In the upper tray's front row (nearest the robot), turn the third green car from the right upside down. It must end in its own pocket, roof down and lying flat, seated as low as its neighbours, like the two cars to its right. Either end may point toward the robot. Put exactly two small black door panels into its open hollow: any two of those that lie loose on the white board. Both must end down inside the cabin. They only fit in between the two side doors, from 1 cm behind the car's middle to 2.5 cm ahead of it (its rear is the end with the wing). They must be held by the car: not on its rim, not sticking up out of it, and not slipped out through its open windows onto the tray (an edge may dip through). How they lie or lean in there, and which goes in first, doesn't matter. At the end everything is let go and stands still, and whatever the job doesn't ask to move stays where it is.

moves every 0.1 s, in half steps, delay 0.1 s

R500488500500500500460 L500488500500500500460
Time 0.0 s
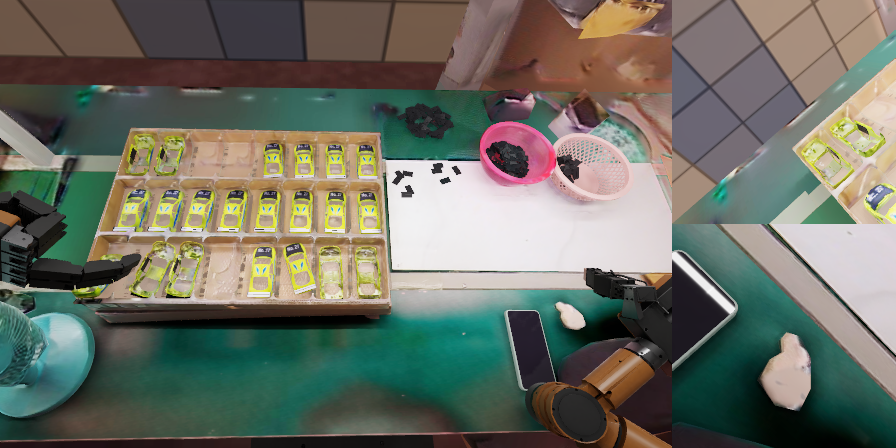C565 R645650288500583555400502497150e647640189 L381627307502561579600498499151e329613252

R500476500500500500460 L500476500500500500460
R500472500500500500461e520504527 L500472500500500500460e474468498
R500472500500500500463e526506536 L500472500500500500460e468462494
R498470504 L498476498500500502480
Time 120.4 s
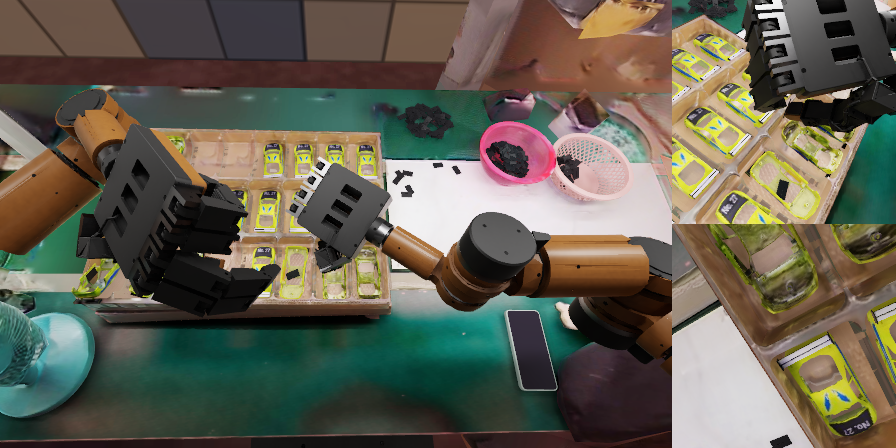C565 R492654314508599513532510406004e611608276 L465603277549587502585453476067e371599280

R426526427490496495500e427514451
R450522441492496496500e448508461
R470514462e469498480
R489504487e488496495
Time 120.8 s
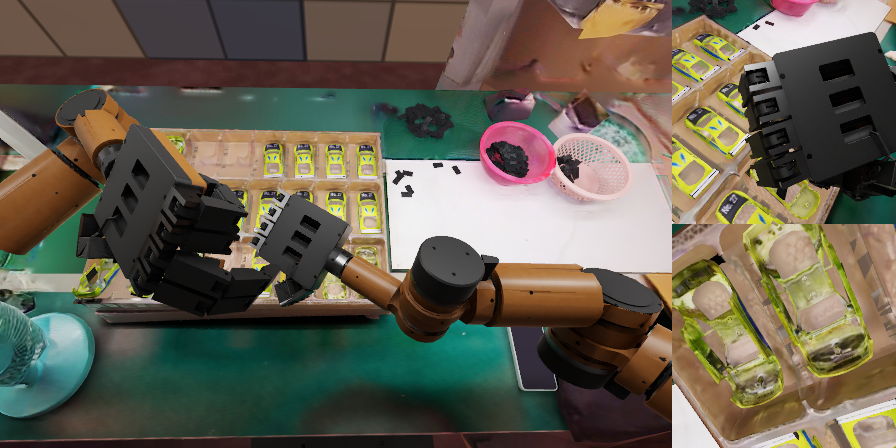C565 R478659300511599508535503406004e597611267 L465603277549587502585453476067e371599280

hold
hold
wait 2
R500520500e496504494
R500560500e493512484
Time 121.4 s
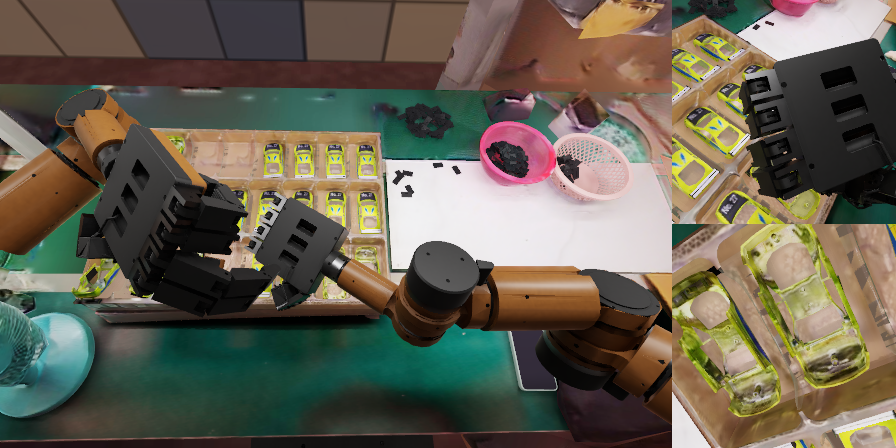C565 R477660300511599508535503406004e595611266 L465603277549587502585453476067e371599280

R502568500e491514481
R502534498e495506490
R500506498
hold
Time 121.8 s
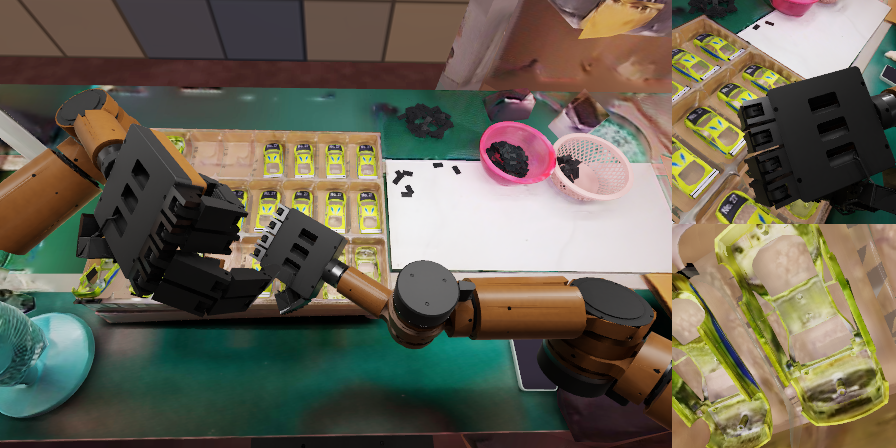C565 R477669299511599508535503406004e594613263 L465603277549587502585453476067e371599280

hold
hold
R500500500500500500513
R500500500500500500513
hold
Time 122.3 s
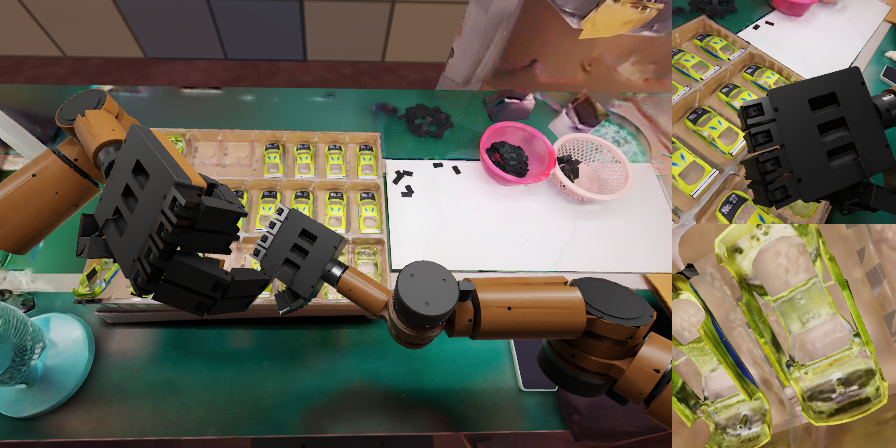C565 R477669299511599508535503406015e594613263 L465603277549587502585453476067e371599280

hold
hold
hold
hold
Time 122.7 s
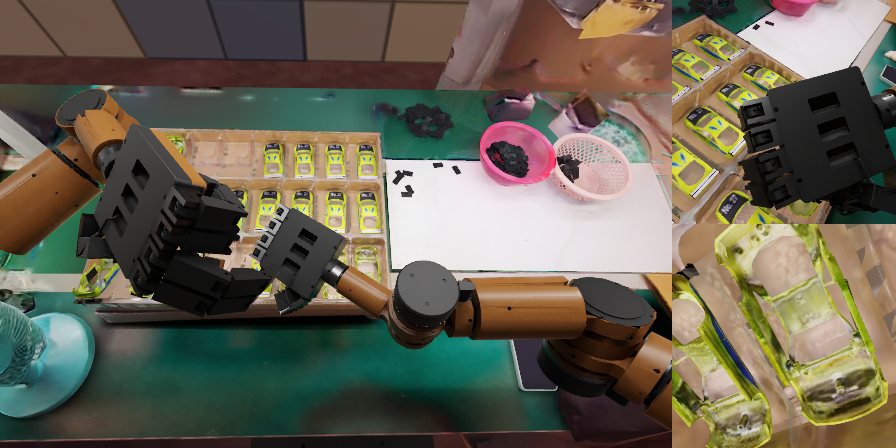C565 R477669299511599508535503406018e594613263 L465603277549587502585453476067e371599280

hold
R500496500
R500492500
R500480502500500500509
R500470502500500500509e506506500
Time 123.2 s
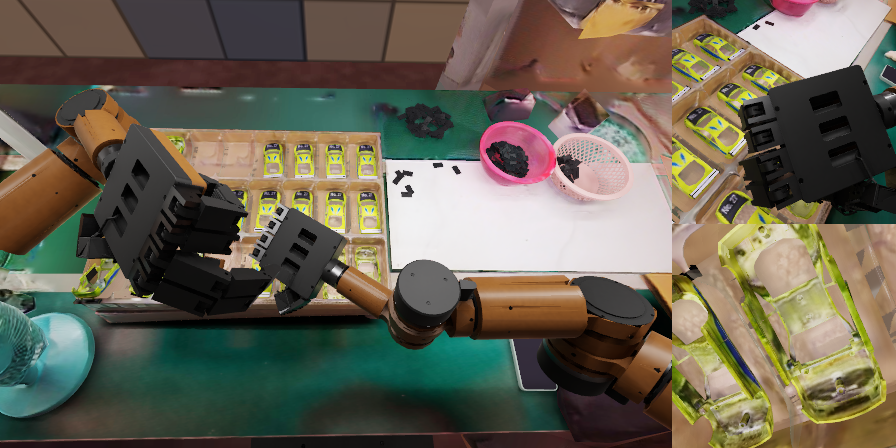C565 R477668299512599508535503406021e595613264 L465603277549587502585453476067e371599280

R509460509503500510512e530528500
R517456509503500520509
R525458518507500520513
R525458518507500522509
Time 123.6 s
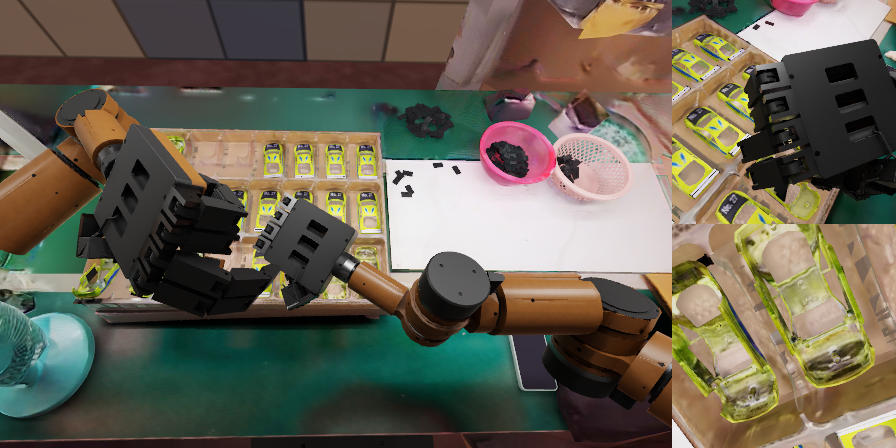C565 R479659301502599511535509407040e601617265 L465603277549587502585453476067e371599280

R515478509503500512500
R506498502
hold
hold
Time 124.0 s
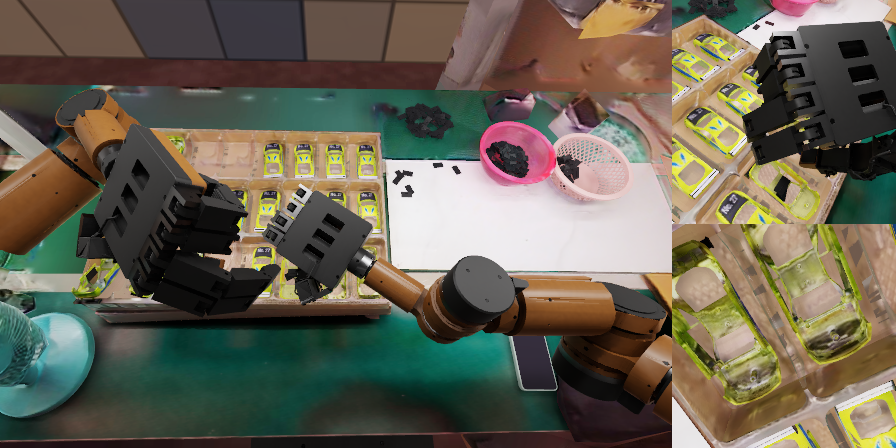C565 R482655303495599513534514407046e608621265 L465603277549587502585453476067e371599280

R509500511e510498507
R540504535502504500500e533498518
R578510563504508500500e564500528
R609518579506510498500e592498534
R633520582506512498500e610490533
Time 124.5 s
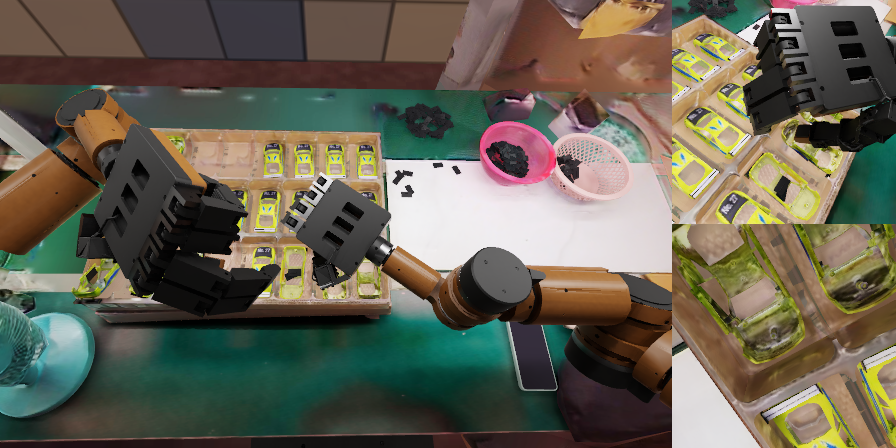C565 R493656312495599515531516406046e617620269 L465603277549587502585453476067e371599280

R643520577504510498500e619484527
R642518563504510496500e617480519
R629516546504508494500e604476510
R602512528502506496500e582478505
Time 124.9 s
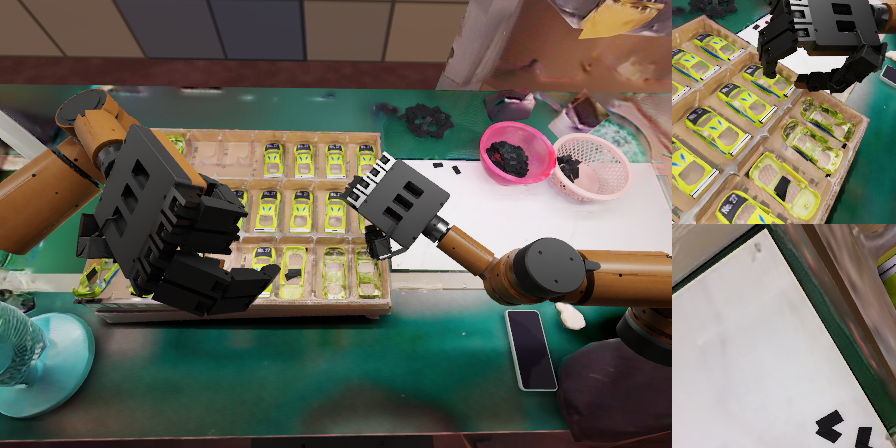C565 R522660326497598518524518405046e639617274 L465603277549587502585453476067e371599280

R563506516e550486501
R524504505e518494499
R504502502
hold
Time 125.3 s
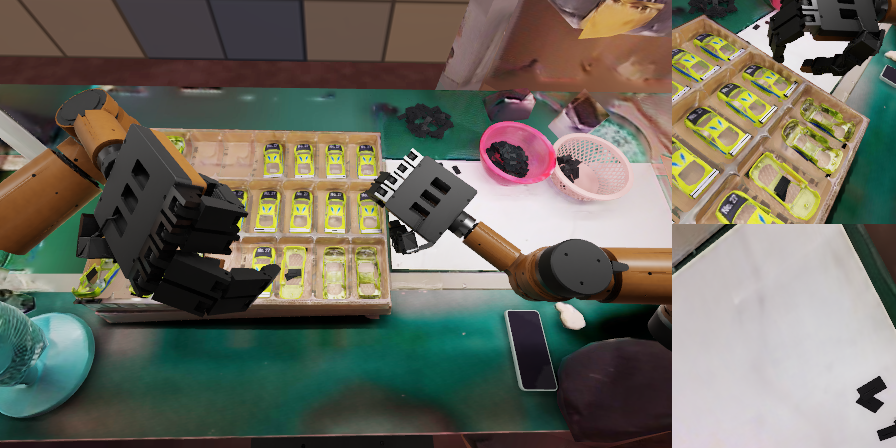C565 R533661329499598519522518404046e649614274 L465603277549587502585453476067e371599280

hold
hold
hold
hold
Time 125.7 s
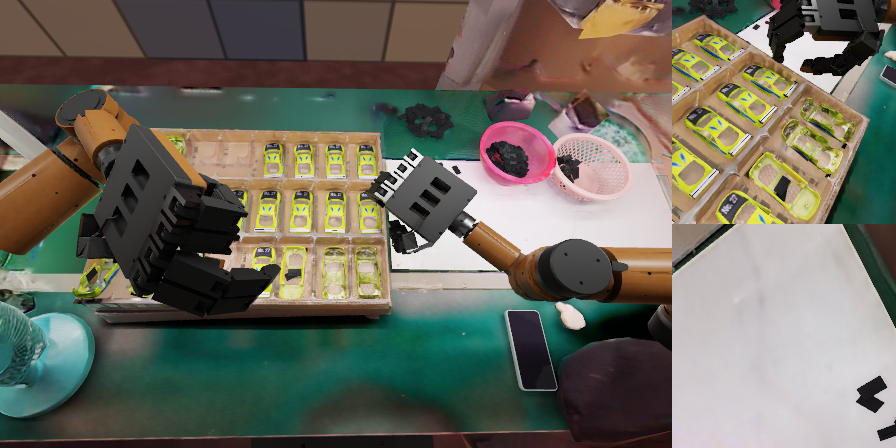C565 R533661329499598519522518404046e649614274 L465603277549587502585453476067e371599280

hold
hold
hold
hold
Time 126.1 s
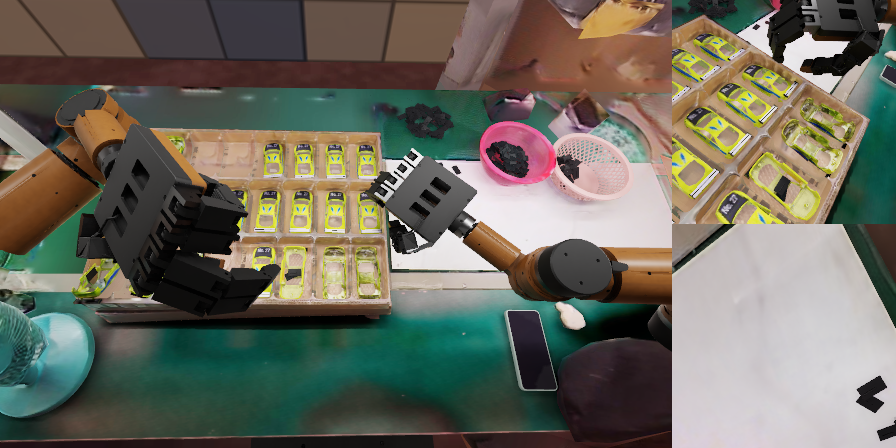C565 R533661329499598519522518404046e649614274 L465603277549587502585453476067e371599280

hold
hold
hold
hold
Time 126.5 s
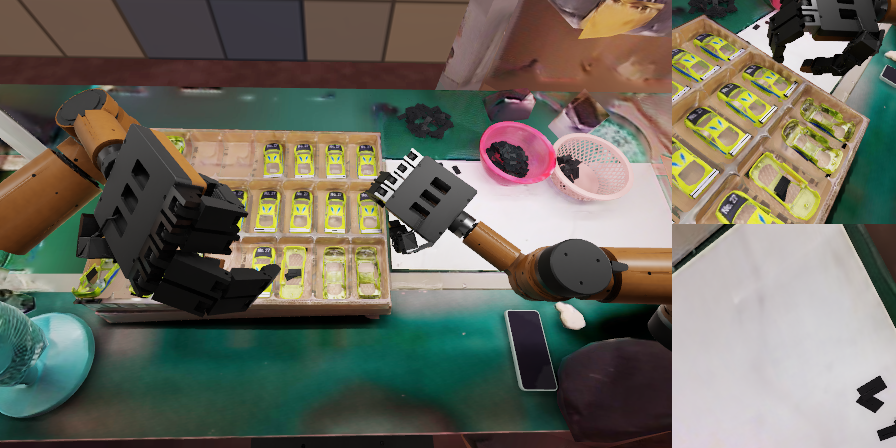C565 R533661329499598519522518404046e649614274 L465603277549587502585453476067e371599280

done
